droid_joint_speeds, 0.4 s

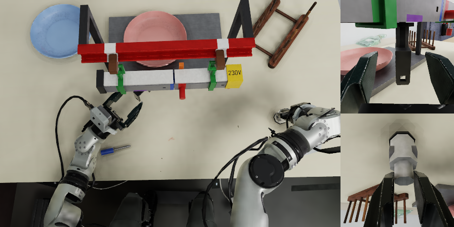R joints -87 -27 -106 49 38 -17 -77, 367 -326 77, 38 8 -92, -28 96 -3, 20. L joints -35 32 -31 36 -48 -35 -33, 388 84 107, 70 -68 22, -69 -72 -2, 53. Camera 136 -21 830, 28 1 -96, 2 -100 0

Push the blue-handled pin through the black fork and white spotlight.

[0.18, -0.40, 0.30, 0.07, 0.00, 1.26, -0.10, 1.00, 0.44, 1.04, -0.03, -0.70, -0.17, 0.48, -0.41, 0.41]
